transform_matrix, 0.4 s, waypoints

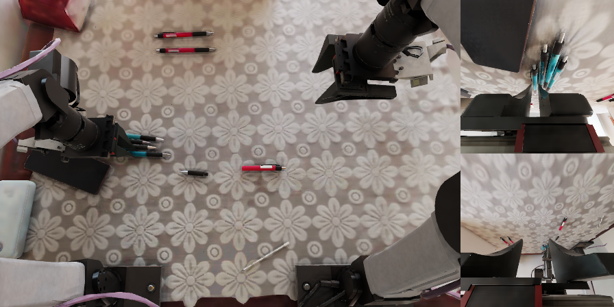R 350 -171 136, -2 12 -99, -100 0 2, 60. L 261 210 20, -2 -13 -99, 100 -3 -2, 14. Camera 85 -1 609, 28 -1 -96, -1 -100 0
right matrix: -0.001 -1.000 -0.022 0.350 -0.993 -0.002 0.115 -0.171 -0.115 0.022 -0.993 0.136; gripper: 0.060
left matrix: 0.028 0.999 -0.022 0.261 0.992 -0.030 -0.125 0.210 -0.126 -0.019 -0.992 0.020; gripper: 0.014

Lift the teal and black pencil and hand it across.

right matrix: -0.001 -1.000 -0.024 0.350 -0.993 -0.002 0.115 -0.171 -0.115 0.024 -0.993 0.136
left matrix: 0.021 0.999 -0.025 0.257 0.991 -0.024 -0.132 0.208 -0.133 -0.022 -0.991 0.011
